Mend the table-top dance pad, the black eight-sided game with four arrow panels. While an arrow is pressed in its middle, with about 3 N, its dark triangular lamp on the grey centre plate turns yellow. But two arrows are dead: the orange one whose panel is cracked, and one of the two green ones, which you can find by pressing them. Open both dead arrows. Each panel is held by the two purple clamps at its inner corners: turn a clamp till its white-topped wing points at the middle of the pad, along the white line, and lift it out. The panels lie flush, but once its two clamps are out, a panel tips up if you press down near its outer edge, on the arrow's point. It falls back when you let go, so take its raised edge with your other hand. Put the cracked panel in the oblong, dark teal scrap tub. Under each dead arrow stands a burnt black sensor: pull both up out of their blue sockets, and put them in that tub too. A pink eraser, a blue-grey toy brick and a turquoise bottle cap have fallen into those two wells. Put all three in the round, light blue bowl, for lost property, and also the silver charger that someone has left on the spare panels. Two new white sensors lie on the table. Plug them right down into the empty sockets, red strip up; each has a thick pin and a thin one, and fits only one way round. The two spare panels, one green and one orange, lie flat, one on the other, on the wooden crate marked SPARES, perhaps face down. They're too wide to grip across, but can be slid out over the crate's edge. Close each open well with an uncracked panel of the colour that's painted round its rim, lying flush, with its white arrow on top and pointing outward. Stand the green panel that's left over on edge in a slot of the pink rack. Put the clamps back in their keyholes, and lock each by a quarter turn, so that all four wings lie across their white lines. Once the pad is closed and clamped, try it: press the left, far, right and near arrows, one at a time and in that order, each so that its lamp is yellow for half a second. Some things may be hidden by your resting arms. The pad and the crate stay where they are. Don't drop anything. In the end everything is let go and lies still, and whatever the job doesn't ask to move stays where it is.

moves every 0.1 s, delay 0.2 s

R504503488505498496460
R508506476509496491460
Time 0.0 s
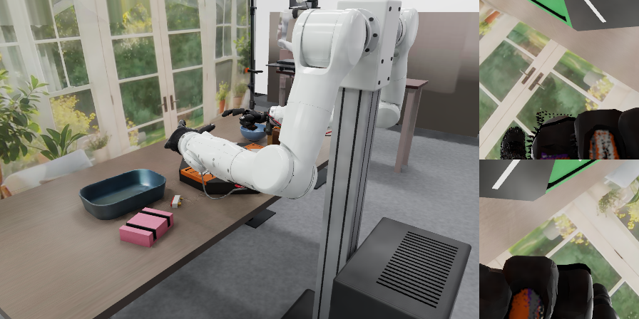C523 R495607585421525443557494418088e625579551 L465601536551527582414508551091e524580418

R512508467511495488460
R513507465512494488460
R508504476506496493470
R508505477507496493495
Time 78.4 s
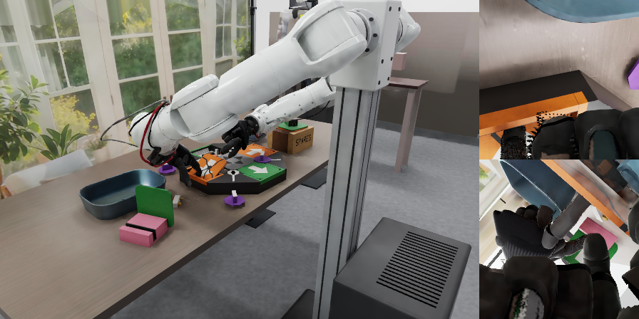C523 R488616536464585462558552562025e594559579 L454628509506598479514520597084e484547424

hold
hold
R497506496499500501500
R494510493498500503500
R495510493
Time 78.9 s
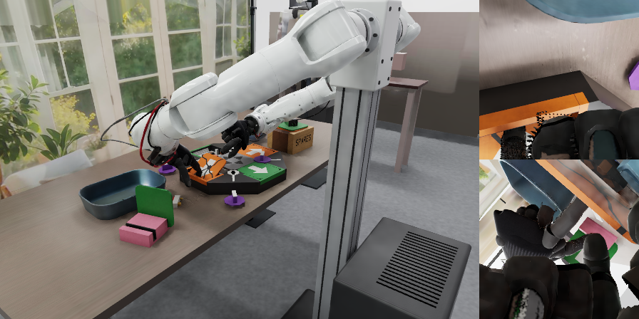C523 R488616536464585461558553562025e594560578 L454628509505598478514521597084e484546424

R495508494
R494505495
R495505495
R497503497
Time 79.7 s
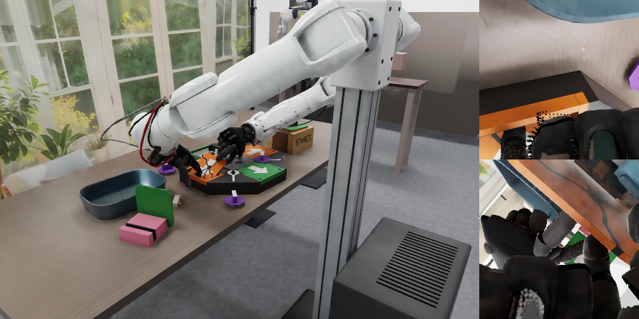C523 R484621532462584460557555561025e589562574 L454628509505597478514521597084e484546424

R498502498
hold
hold
hold
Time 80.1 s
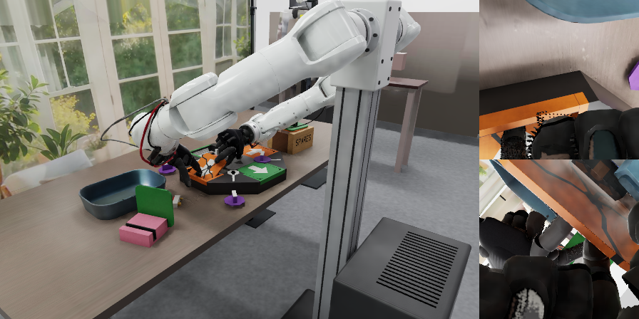C523 R483622531462584460557555562025e587563572 L454628509505597478514521597084e484546424

R499501501500500500475
R499501501500500500475
R500502502
R500502503
R500502503
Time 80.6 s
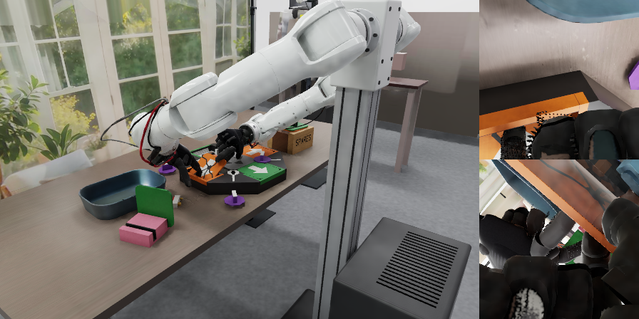C523 R483621530462583459556556561007e587563572 L454628508505597478514521597084e483546424

R500502503
R500502503
R500502503
R500502503
R500502503
R500502503
R500502502
R500502502
R500502503 L496491496
R500502503 L492483492
R500502502 L488477489
R500502502 L486476490
R501495503 L493484496
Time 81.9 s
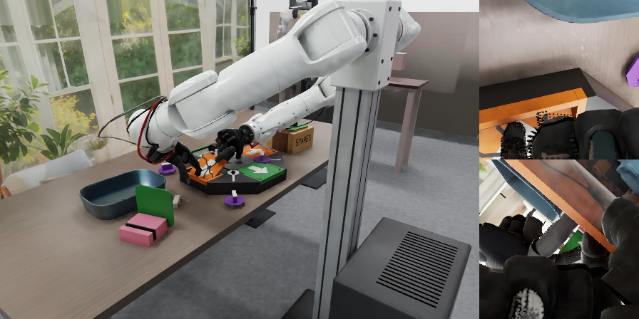C523 R483621530462583459556556561007e587563572 L453625506506597478515521597085e483545422

R502488504 L498492501
R504478506 L496484500501495499500e497488494
R503470507 L491472498501490498500e497483487
R503462506 L484462494500487500500
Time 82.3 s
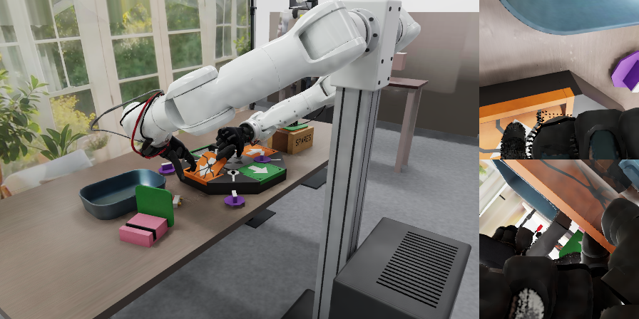C523 R484619531463584460557554562006e589562574 L451619504506597478513521597085e483542419

R502457504 L484458494500486499500
R500460502 L483454495501485499500
R499466502 L483454496502485499500
R499480501 L487466498502490500500
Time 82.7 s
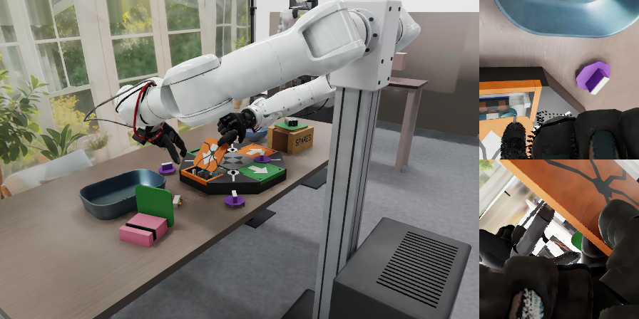C523 R485606532464584460558554561005e594558580 L445605501513597479493522597085e483535413

R499490501 L492480499501495501500
R500496500 L497488500501497500500
R500496499 L497489500501497500500
R499497500 L497490500
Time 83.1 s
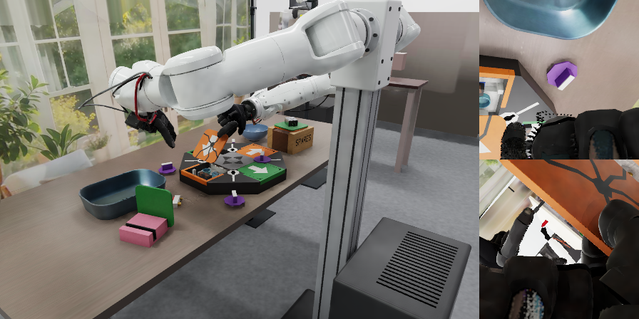C523 R485600533463584460557554562005e596556582 L441594500517597482481521596085e484532409

R499497500 L497490501501498500500
R499497500 L497490501501497500500e499491498
R499498500 L497490500e499491498
R499498500 L499494499
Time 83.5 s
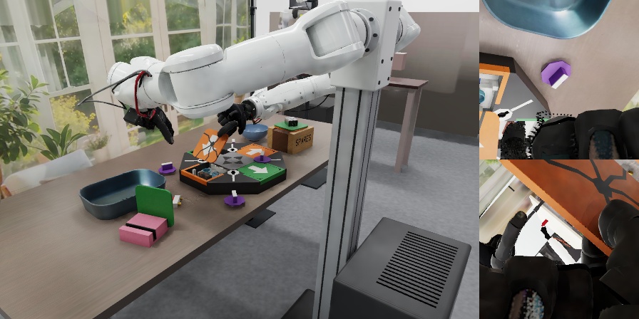C523 R485600533463584460557554562005e596556582 L440591500517597483477521595085e484531408

R499498500 L500497500
R499498500
R499498500
R499498500
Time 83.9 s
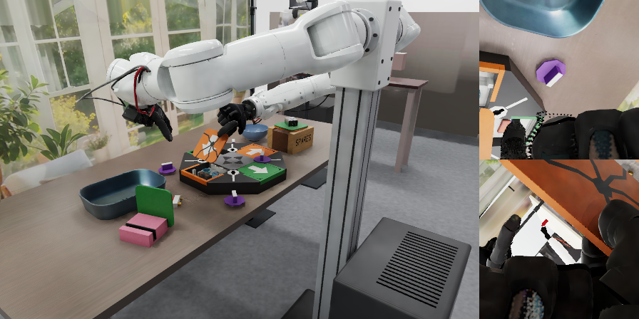C523 R485600533463584460557555562005e596556582 L439590499517597484476520595085e484529408

R499498500
hold
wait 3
R508497501505496505499 L510500512498498494460
R515495502510491510499 L520501522496496488460
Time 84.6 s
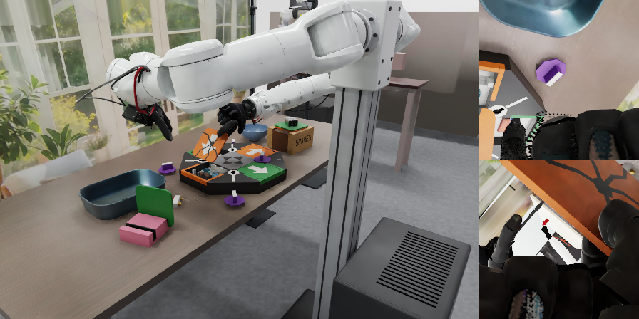C523 R485599533463584460557555562005e596555582 L439589499517597484476520595085e483529408

R518496504511491510499 L524501529495497487464
R517496505511492509499 L523501528494497487481
R513497503508494506499 L516500521496498490494
R512496503507494506499 L516500521496497490500
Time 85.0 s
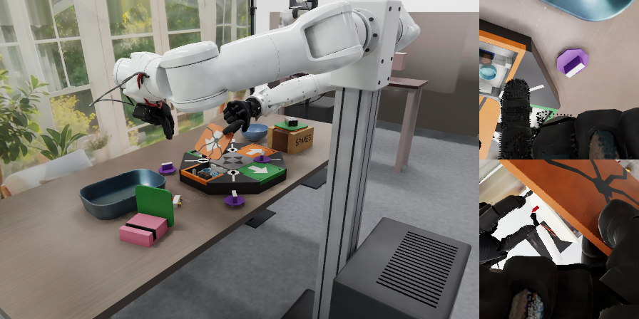C523 R490597533455583466542553574005e599553585 L447590508535592479476530592028e481530415

R515496503509493508499 L519501524495496488500
R513497504508494507499 L517501522496498491500
R513497504508494507499 L516501521496497490500
R515497503509493508499 L520501524495496487500
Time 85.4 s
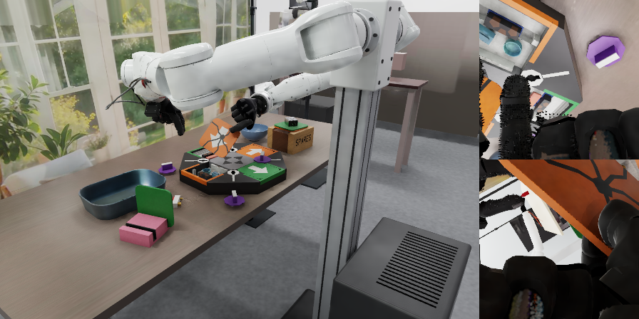C523 R495595534449581471529547583005e601550587 L455590517550583476478539589024e478531425

R512497503507494506499 L517501521496498490500
R512497503507495506499 L516501519496498491500
R512497503508494507499 L516501519496497490500
R512498502507495506499 L516502519496498491500
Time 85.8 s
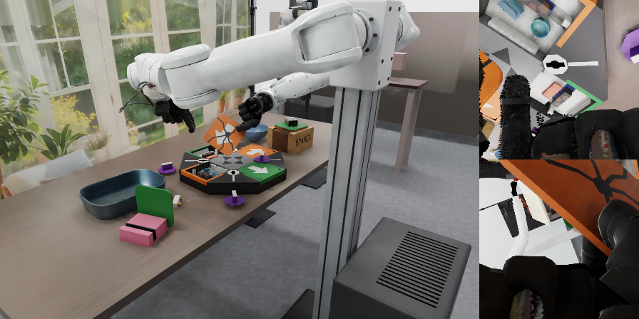C523 R500594535443578475516540590004e604547589 L462590526564572474481547586024e477533434

R508498502505497504499 L510502513497498494500
R505500501 L508501510498498495500
R502501501 L507501509498499496500
R502501501 L508502508498499496500
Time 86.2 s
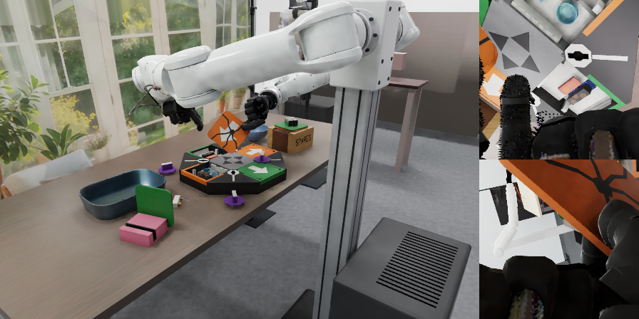C523 R503593536439576478508534594004e607545590 L468590532573563473484553583024e477534441

L507501507498499496500
L505502505498499497500
L505502506499499497500
L505501506499499497500
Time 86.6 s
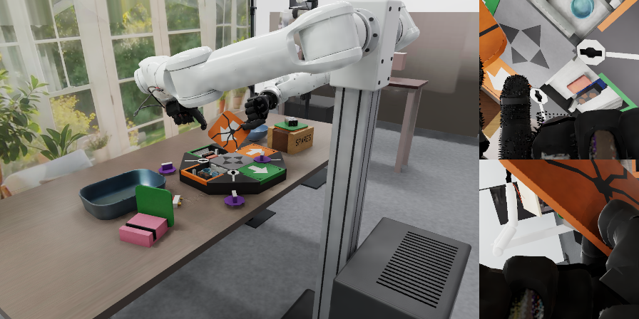C523 R503593536439576478507533594004e607545591 L471590535577559473486556582024e477535444

L505501505498499497500
L503501503
L501501502
hold
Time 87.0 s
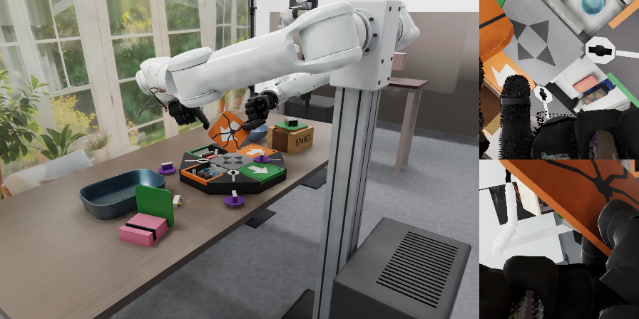C523 R504593536439576478507533594004e607545591 L472590537579555473487558581024e477536447

hold
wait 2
L507505498501500500500
L512508497
L510506496
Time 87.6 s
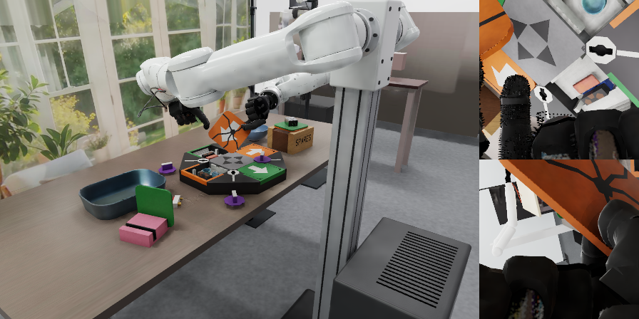C523 R504593536439576478507533594004e607545591 L473590538579555473487558581024e478536447

L508505497
L507506497
L508506497
L505504498
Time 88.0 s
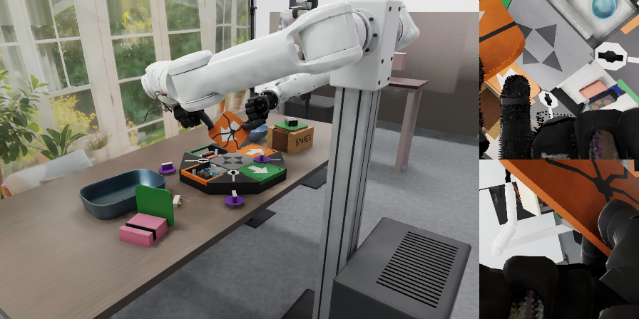C523 R504593536439576478507533594004e607545591 L477592537579555474487557581024e478537444

L504503498
L504504498
L506505497
L506505497
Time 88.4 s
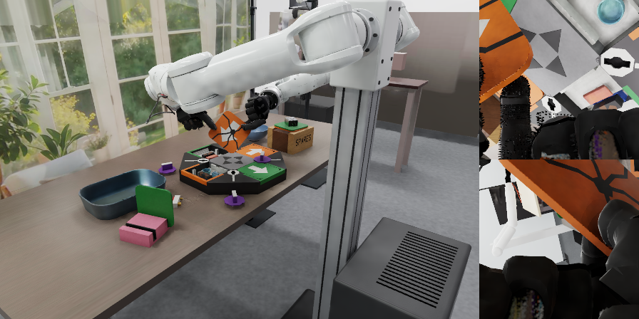C523 R504593536439576478507533594004e607545591 L479594536579555474487557581024e478538443

L503503498
hold
hold
hold
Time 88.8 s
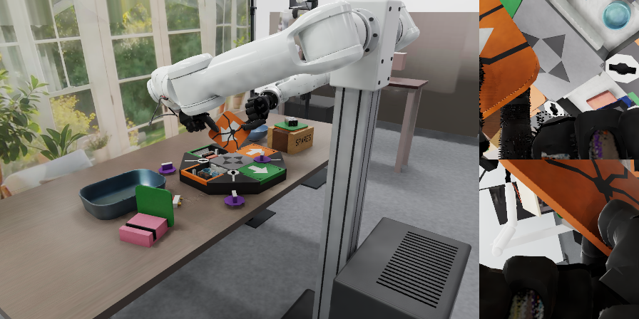C523 R504593536439576478507533594004e607545591 L481595535579555474487557581024e478538441

L500500500501500500476
L500500500501500500476
hold
hold
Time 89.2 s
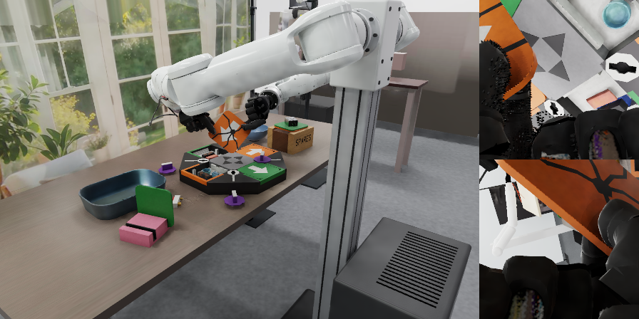C523 R504593536439576478507533594004e607545591 L481595535579555474487557581004e478539441

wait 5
R499500500500500500524
R499500500500500500524
R500500500500500500513
hold
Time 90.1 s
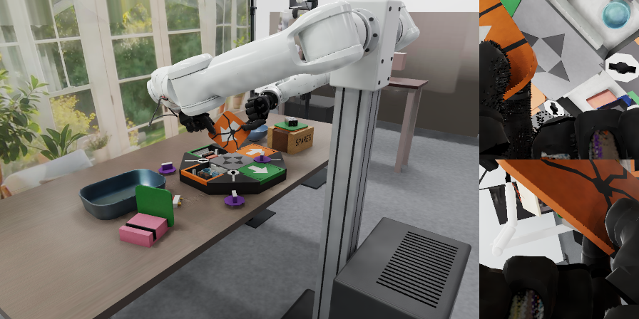C523 R504593536439576478507533594015e607545591 L480595535579555474487556582004e478539441

hold
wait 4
R505494503
R510488506
R513483509
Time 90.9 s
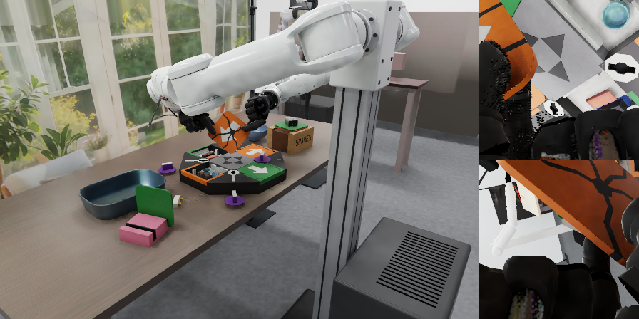C523 R504592536439576478507533594022e608544591 L480595535579555474487556582004e478539441

R514482510
R513483510
R513484509
R508491506
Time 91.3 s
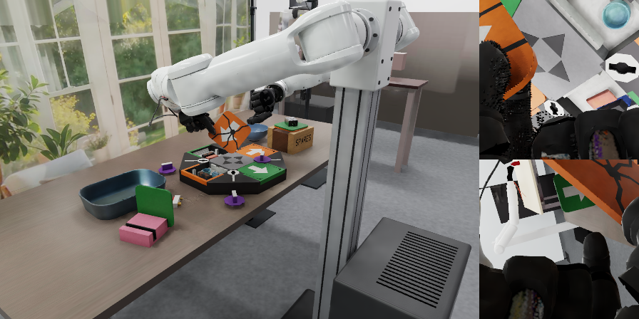C523 R509586539439576478507533594022e613541592 L481595535579555474487556582004e478539441

R502497503
hold
hold
hold
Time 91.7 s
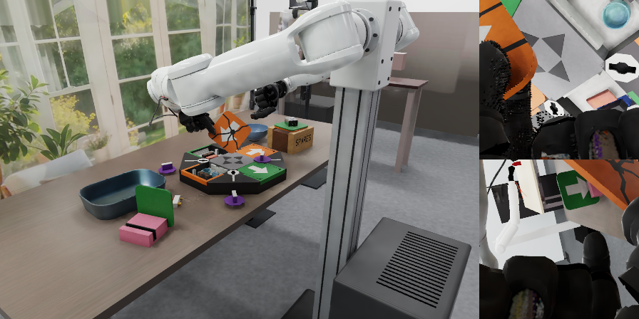C523 R512583541439576478507533594022e616538593 L481595535579555474487556582004e478538440

L487498493503498505499
L474496486505495511499
L480496488504496507499
L482495488504497507499
L475495485506496511499
L474496484505496510499
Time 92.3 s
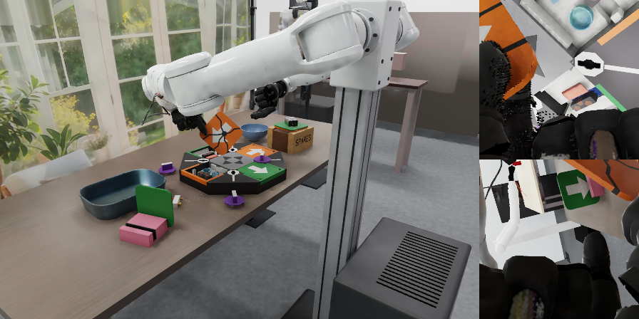C523 R512583541439576478507533594022e616538593 L473594531574565481478550584004e478537433

L476496485505496510499
L473496484506496512499
L476496485505496510499
L477497485505496509499
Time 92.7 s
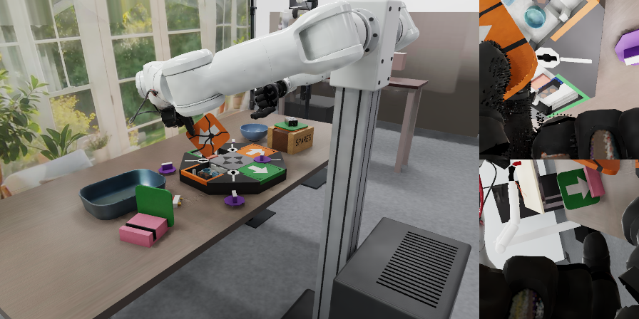C523 R511583541439576478507533594022e616538593 L462592525563577490465539585004e479534424

L473498483506495511499
L475499484505495510499
L476500484505496510499
L473501483506496511499
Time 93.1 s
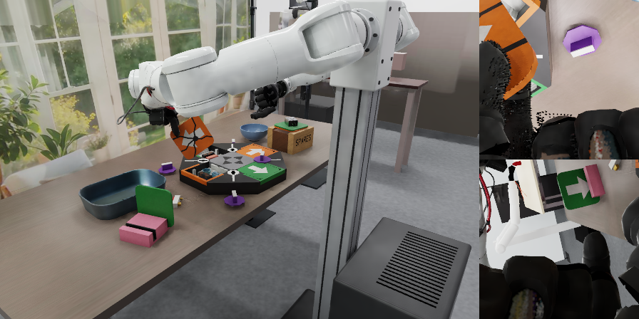C523 R511583541439576478507533594022e616538593 L451591519550586500455526585004e481532416

L476502484505496509499
L477503484505496510499
L473504483506495512499
L476505483504495509499
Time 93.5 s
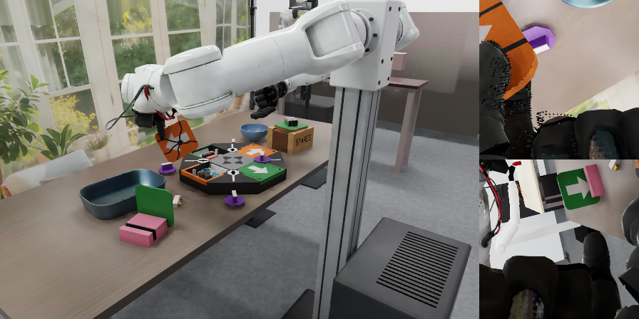C523 R511583541439576478507533594022e616538593 L440591513536593510447511584004e483531409

L477507484504496509499
L472508483506496511499e507506491
L476509482504496509499e506507493
L476510482504495509499
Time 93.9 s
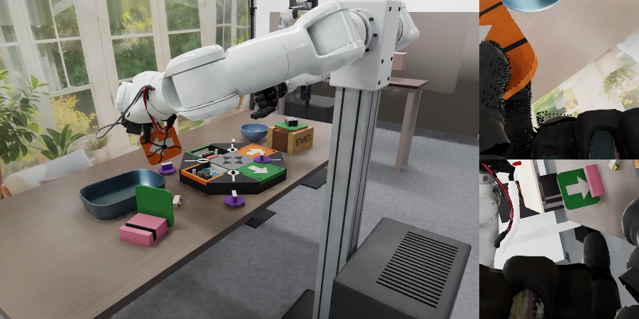C523 R511583541439576478507533594022e616538593 L430592507520596519442496581004e486531405

L472510483506495511499
L475511483505495510499
L476513482504496510499
L474513482505496511499
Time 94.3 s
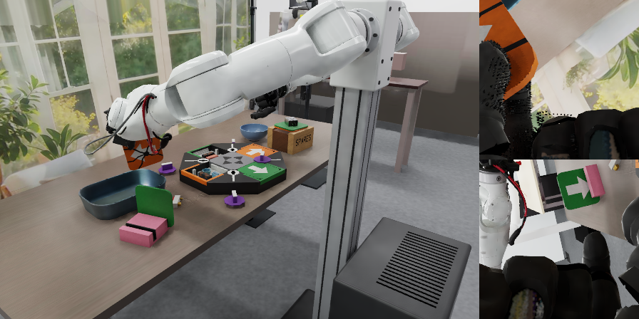C523 R511583541439576478507533594022e616538593 L418595501503596528438480576004e488534403

L476513483504495509499
L479518485503496508499
L478522486504497509499
L483521487503497507499
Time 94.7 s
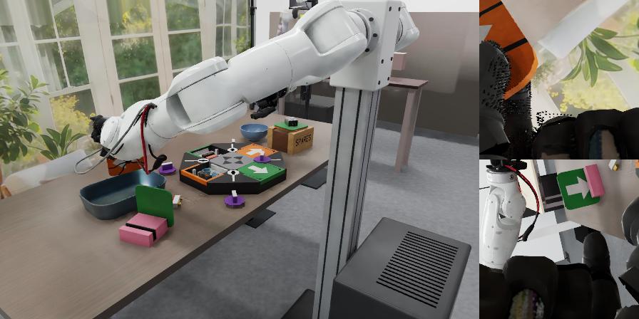C523 R511583541439576478507533594022e616538593 L408599494487593535438465570004e488537405

L491524491501498504499
L496528496
L500531498
L501530498
